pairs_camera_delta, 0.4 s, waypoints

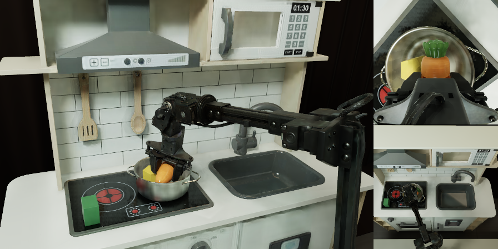R -41 93 675, -12 81 57, 91 33 -26, 36. Camera 391, 3 -93 -37

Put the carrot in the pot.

position x=+0 y=+3 z=+1 rotation rx=-0.2 ry=-0.4 rz=-0.7 grip=+15
